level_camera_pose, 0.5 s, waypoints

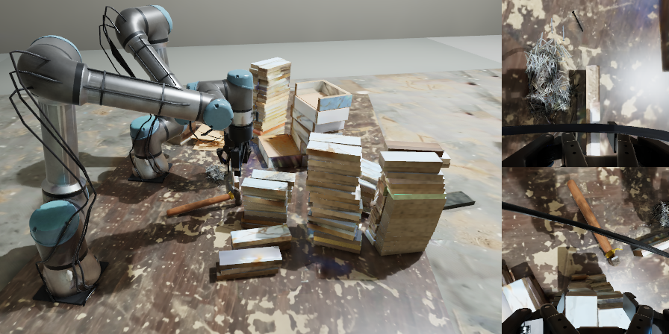R -32 615 1033, 0 100 1, 23 -1 97, 79. L -67 759 1274, -1 100 0, 99 1 12, 44. Camera 819, 0 51 86, 100 0 0
R492654508500600501523499597079 L483690569499600500599501512044

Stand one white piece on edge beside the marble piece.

R494649502500600500523500597079 L483683569500600500599500512044
